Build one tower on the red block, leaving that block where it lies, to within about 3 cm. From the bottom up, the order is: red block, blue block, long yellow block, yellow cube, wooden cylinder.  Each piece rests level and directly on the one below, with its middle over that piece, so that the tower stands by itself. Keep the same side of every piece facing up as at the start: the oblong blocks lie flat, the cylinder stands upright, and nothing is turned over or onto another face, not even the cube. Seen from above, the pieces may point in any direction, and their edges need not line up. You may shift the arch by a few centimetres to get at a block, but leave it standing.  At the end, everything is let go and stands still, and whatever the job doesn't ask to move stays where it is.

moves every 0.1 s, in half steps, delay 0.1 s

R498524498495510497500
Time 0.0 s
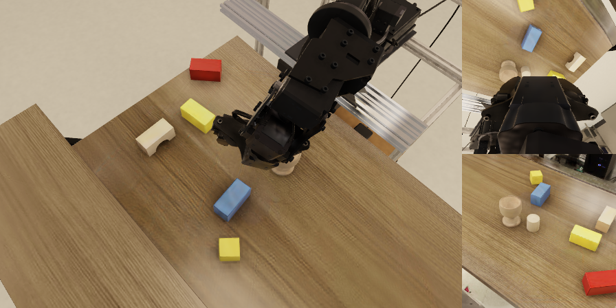C562 R507593301483593532596523484051

R497550495488518492500
R491566496481526490500
R487574499479534490500
R485578499480534492500
R487582499480534492500
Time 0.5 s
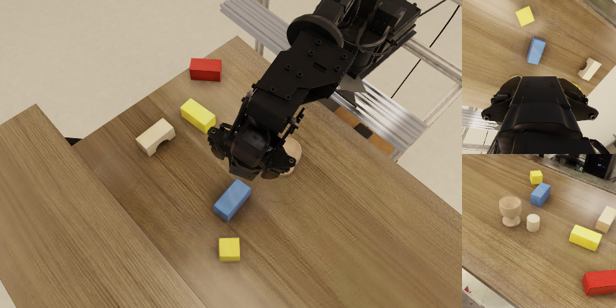C562 R505604299492598520592515465051

R489578498480532492500
R490568500484528493500
R492554502489522496500
R494546501491518498500
R498540500493514497500
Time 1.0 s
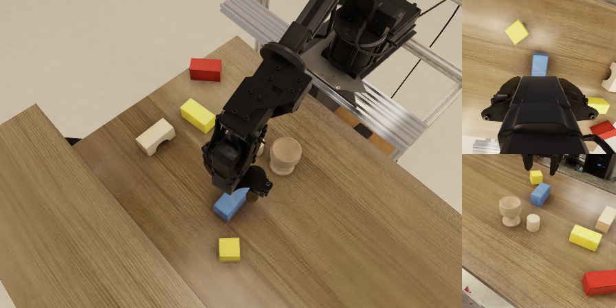C562 R503618298498600505584505445051

R498536500495512497500
R498530500495510497500
R500526500496508499500
R502522500498508498500
R502520500
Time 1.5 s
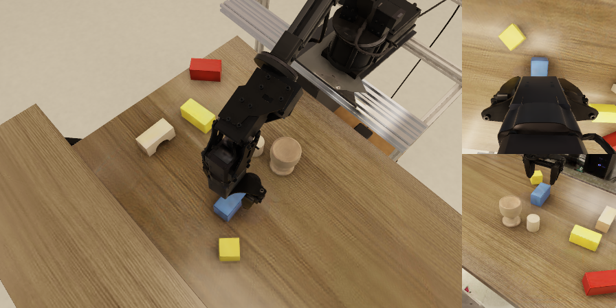C562 R502624298498600500580502440051

R502522500
R502526502
R500520502
R502514502
R502510500
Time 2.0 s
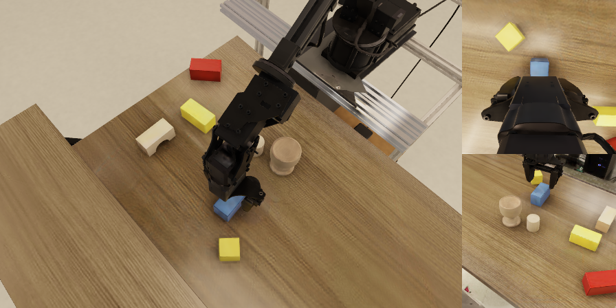C562 R502626298499600500580501440051

R502510500
R502510500
R502510498
R502508500
R500504500
hold
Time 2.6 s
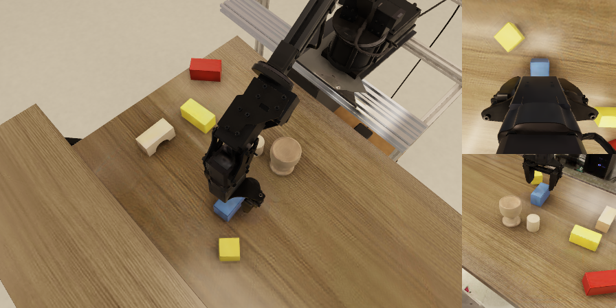C562 R502627298499600500579501439051

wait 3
R500516502
R500526502
R503524503
R500520502502498500500
R500518502
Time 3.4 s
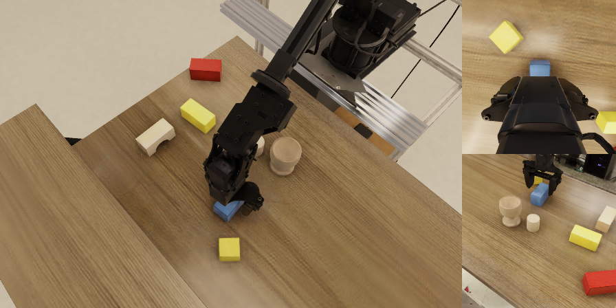C562 R502631298499600500579501438051

R502518502
R503518503502496498500
R500512502
R500512502
R500514500
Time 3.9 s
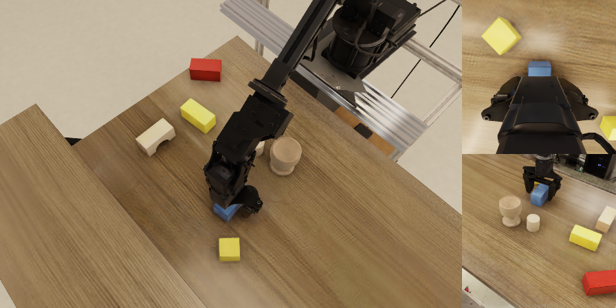C562 R502635298500600501579500438051

R502510500500498500460
R502506502500498500460
R502502500500498500464
R502502500500498500472
R502502500500498500472
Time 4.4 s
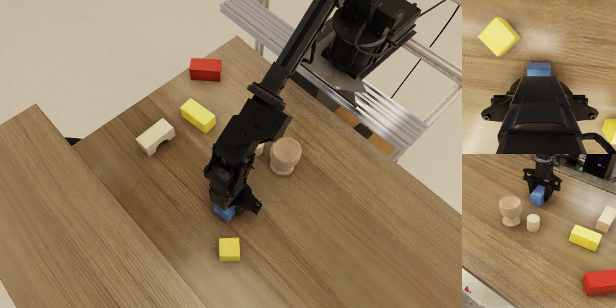C562 R502636298500600501578500438030

R502502500500498500472
R500478502
R497452503498502502490
R493442524498512502490
R489440545498520502490
R483448561498526502490
R478458570498530502490
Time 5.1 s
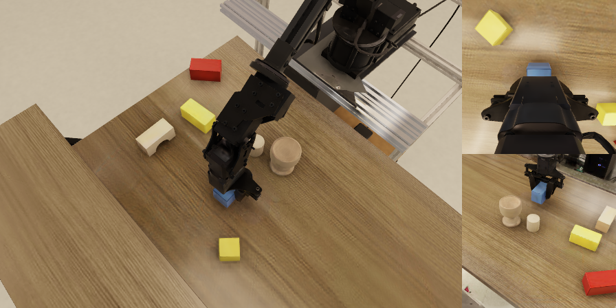C562 R502630303500600501574500433030

R477464575498532502490
R477464575498534502490
R477468575498534502490
R477472575497534503490
R480478576498534502490
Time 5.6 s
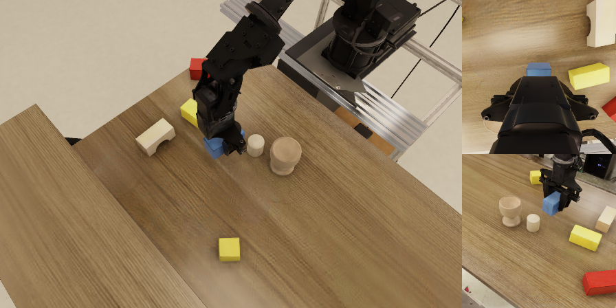C562 R499625321501600502555501416030

R478480576498534502490
R476482577497534505490
R478484576497536505490
R478486578498536502490
R478488578498536502490
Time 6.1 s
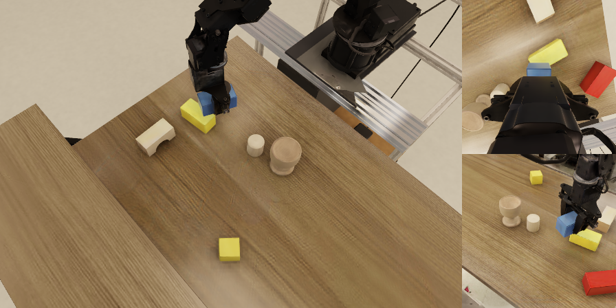C562 R495623339502600501531501405030

R479490580498536502490
R480492576499536504490
R486492550501524504490
R489494543500520502490
R489496543500520502490
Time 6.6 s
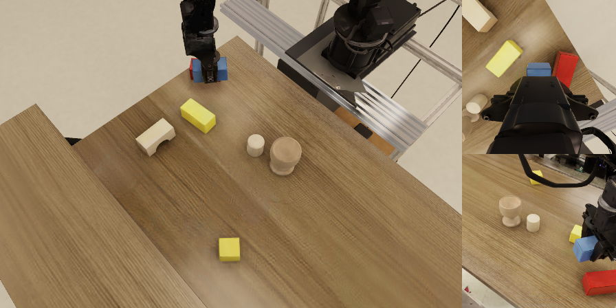C562 R492623354502600501508501400030

R490498541500518502490
R492500537500516502490
R492502530500512502490
R495502524500510500490
R496502519500508500490
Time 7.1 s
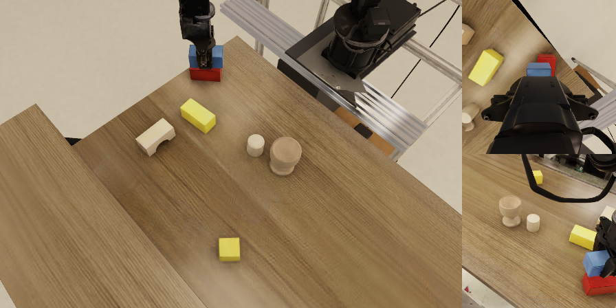C562 R490624362501600501498501400030

R495500515500508500490
R498506511
R499512504
R500514502
R502508502
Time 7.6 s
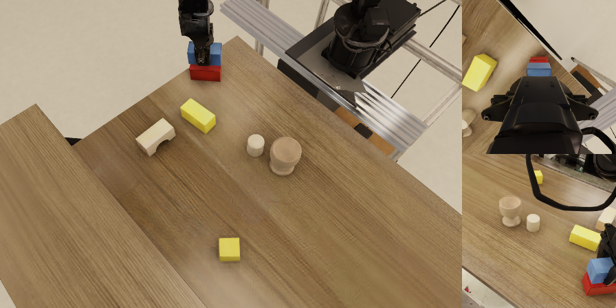C562 R489625365500600501493501400030

hold
hold
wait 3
R498504500
R498510498
R498512500
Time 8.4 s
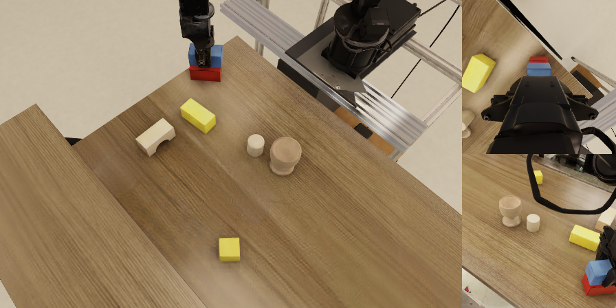C562 R489627365500600500493500400030

R500512500
R500510500
R500506500
R500504500500500498522
R502502500500500498522
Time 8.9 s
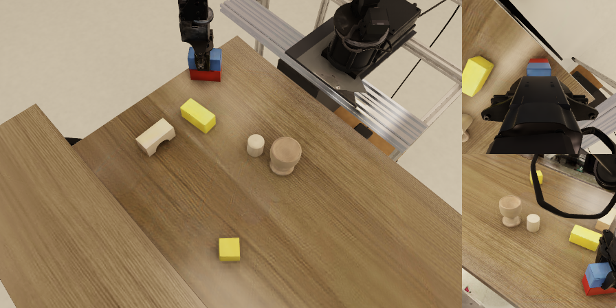C562 R489629365500600500492500400031

R502502500500500498518
hold
hold
hold
R496478499500500502500
R489456498501500504500
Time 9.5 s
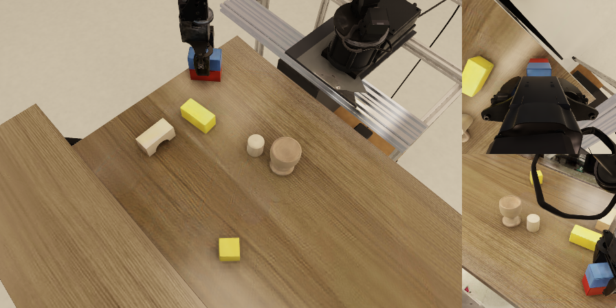C562 R489629365501600500492500400050

R494436491501502504500
R493424485501506504500
R493440460501520504500
R491462441501532504500
R494482428500528502500
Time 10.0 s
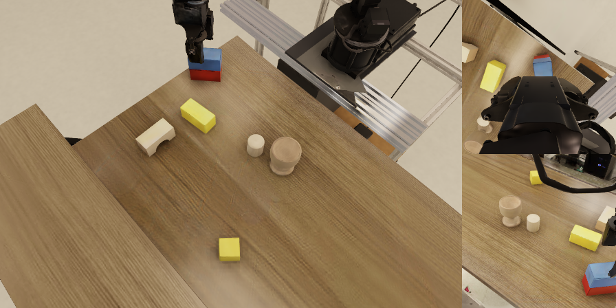C562 R488618361502600499475499403050

R496496423500528502500
R498514425502528500500
R498526427502526500500
R501522449502512498500
R501522457502506500500
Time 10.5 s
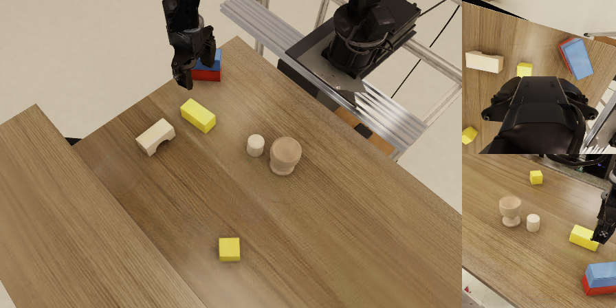C562 R486618347501600498446499416050

R498524462500514502500
R499520467500508502500
R500520473502504502500
R499520476500506502500
R499518478500504502500
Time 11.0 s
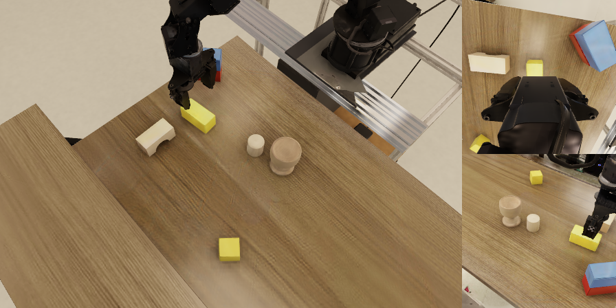C562 R486623340501600499437499423050

R498512482
R501510487500498502500
R505512493502498500500
R505514495
R505514495
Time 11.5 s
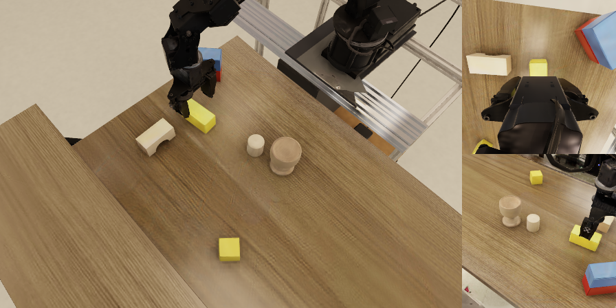C562 R486626339500600499435499424050

R505512495
R505506495
R503502495
R503502495
R503502493
R503502493
R503500495
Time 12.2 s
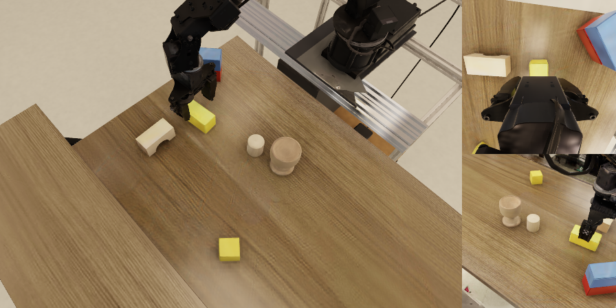C562 R486628338500600499435499424050

hold
hold
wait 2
R500514502502498500500
R501524504
R501524506
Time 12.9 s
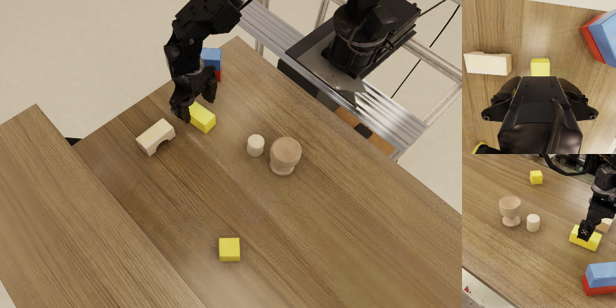C562 R486629338500600499435499424050

R501520504504498499500
R500518502
R502518502
R503516503
R502510502
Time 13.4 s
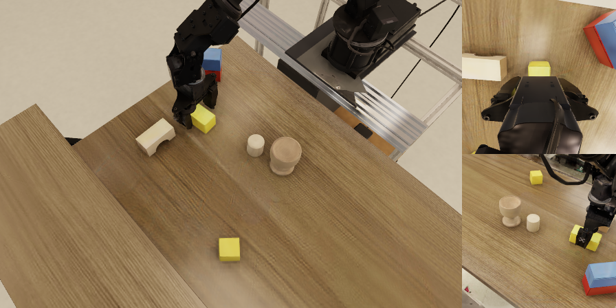C562 R486634338500600500436500423050

R500510502
R500512502
R500510502500498500460
R500506502500498500460
R500502500500498500464
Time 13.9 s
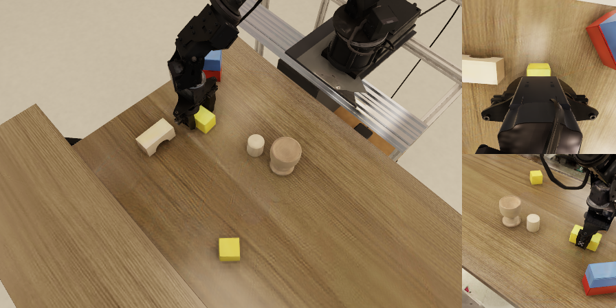C562 R486636338500600500436500423033

R500502500502498500472
R500502502502498500472
R500500502500498500472
R496478501
R492456502498496502490
R496440517498488502490
R497428531498482502490
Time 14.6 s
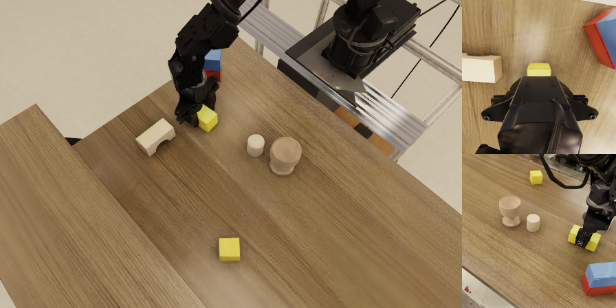C562 R487635338502600501438502421030

R498428547498476502490
R499436564499472504490
R499442570499472504490
R502446573498470502490
R499458572498472502490
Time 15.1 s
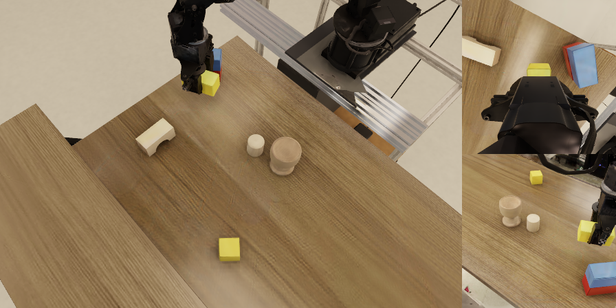C562 R488621348500600500465500406030

R500470567498478502490
R501478553498486500490
R502486545498490500490
R504490538500488500490
R503492534500490500490
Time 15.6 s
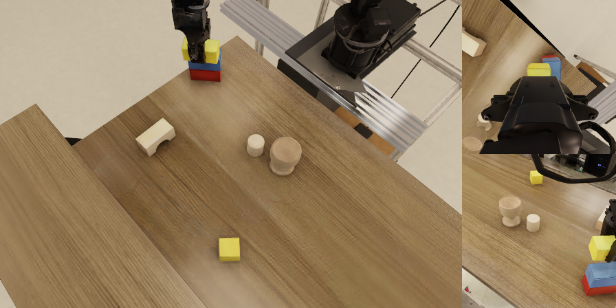C562 R488617360500600500487500401030

R502492528498492502490
R500492520
R501496512
R500502508498502500490
R499508506
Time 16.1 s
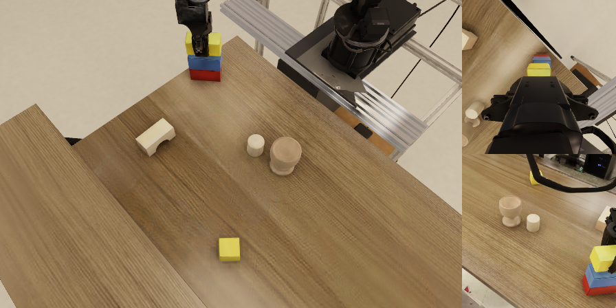C562 R489618364501600501493501400030

R497510507
R499506506500502500490
R499500506
R499498506
R499498506
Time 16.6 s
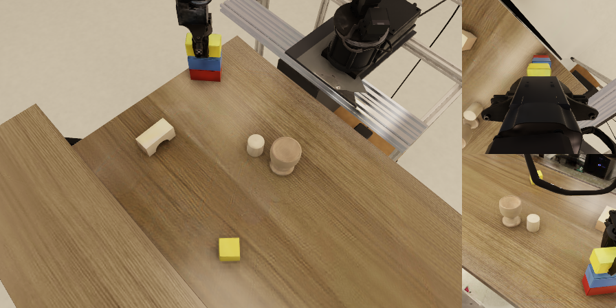C562 R489619364500600501493501400030

R499498506
R499498504
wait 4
R500504500
R502512500
R500510502
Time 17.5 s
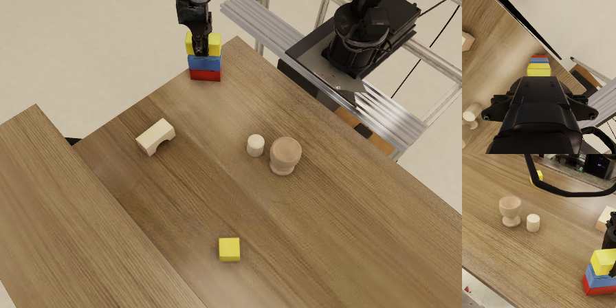C562 R489619365499600501493501400030

R502510502
R502514500
R502512500
R502508500
R500506500500500498522
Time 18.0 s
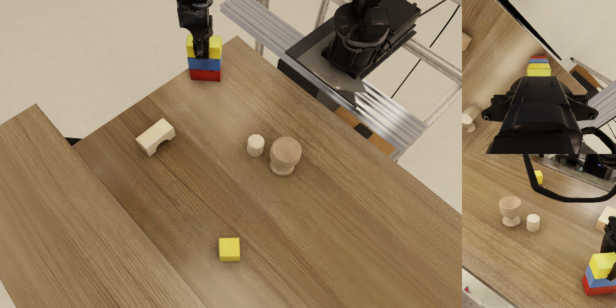C562 R489621365499600501493501400030

R500504500500500500522
R500504500500500500518
hold
hold
hold
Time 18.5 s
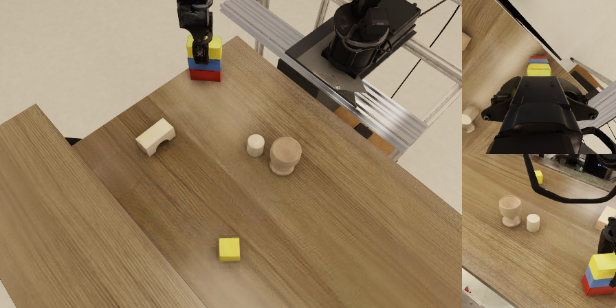C562 R489621365500600501493501400050

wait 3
R496476499500500502500
R491454498499500504500
R497438486
R499426478
R502442454
R507464431500496502500
R514484415502490500500
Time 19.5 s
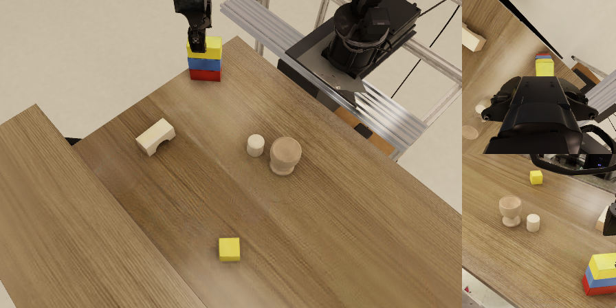C562 R489612363500600500490500400050

R516492413500490500500
R515498411500490500500
R514502413502492500500
R516504413502490498500
R518510414502490498500
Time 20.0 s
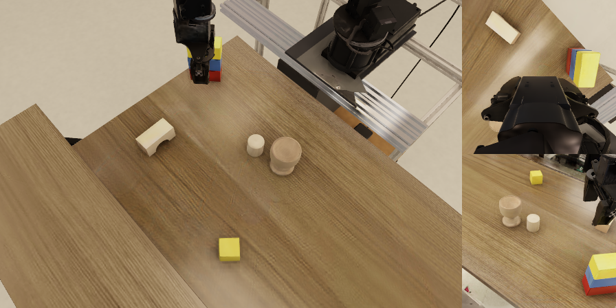C562 R491609342498600498493498400050

R521510416502490498500
R521510416502490498500
R521512416502492498500
R521514416502492498500
R523516417503490497500
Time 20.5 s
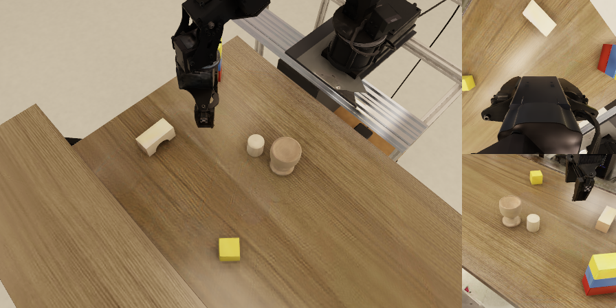C562 R493612324499600498496498400050

R523516419503492497500
R525518419503492497500
R526520421505492497500
R526520421504492499500
R524520423504492499500
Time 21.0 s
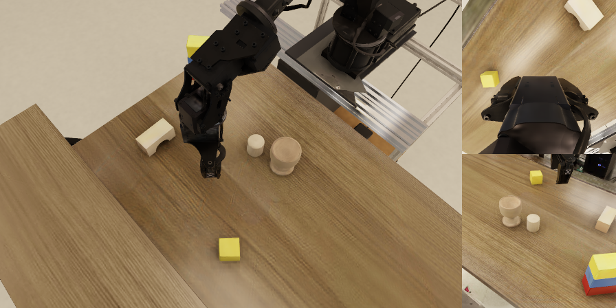C562 R495615307500600497498497400050

R524520423504492499500
R524524423504492499500
R525526427506492499500
R524524433506494499500
R522518452504496499500
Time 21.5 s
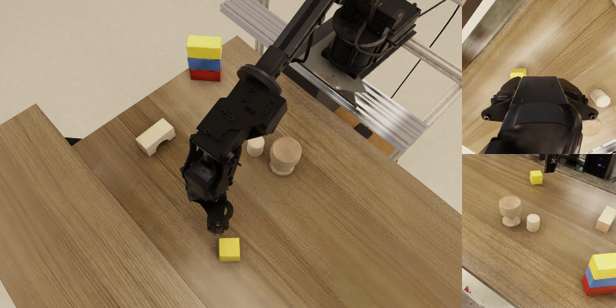C562 R497620287500600497502497400050

R519520465504496499500
R516518470
R514518472
R515516476
R514510479
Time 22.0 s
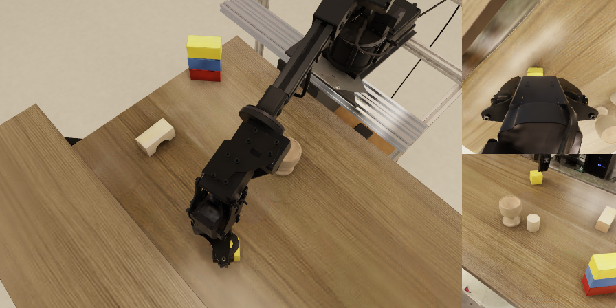C562 R499624279500600497503497400050

R514506487
R511508495
R510510498504498499500
R510512498
R510516500
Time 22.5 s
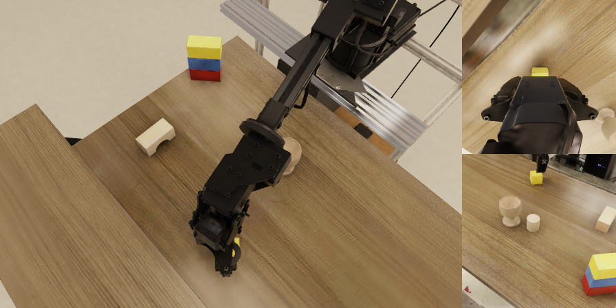C562 R500626278501600498503498400050

R510512500
R509504496
R507502496
R507500494
R507498494
R507500494
R505500497
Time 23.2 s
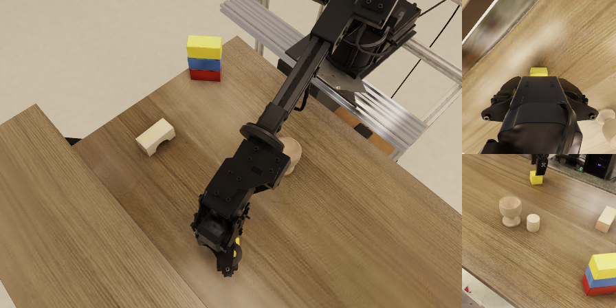C562 R500628278502600499504499400050

hold
hold
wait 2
R500514500500498502500
R498524502
R501524504
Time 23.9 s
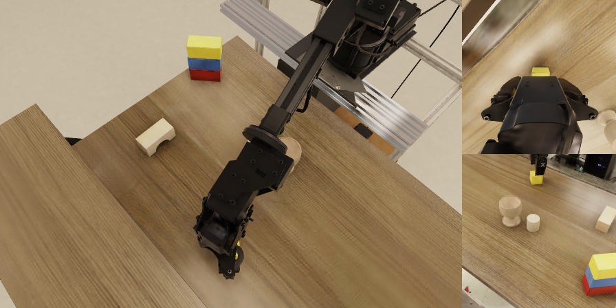C562 R500629278500600499504499400050

R501522504
R500518502
R500518502
R500518502
R500512502
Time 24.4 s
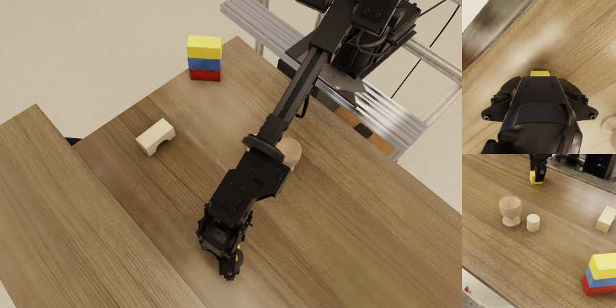C562 R501634278500600499504499400050

R502510502502498502500
R502512502
R500512502500500500460
R500508500500500498460
R500504500500500500464
